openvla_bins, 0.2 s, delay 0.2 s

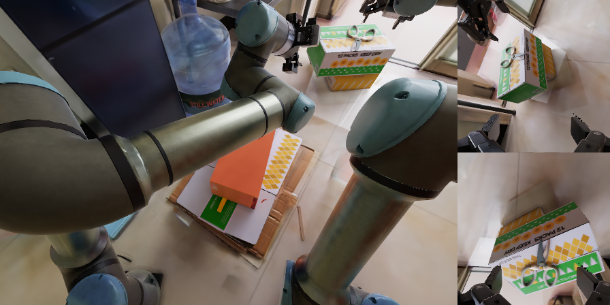R 506 -435 688, 25 8 96, -89 -37 27, 88. L 220 -320 633, 56 -24 79, 0 96 29, 85. Camera 761, -4 -53 -85

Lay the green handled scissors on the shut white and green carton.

done
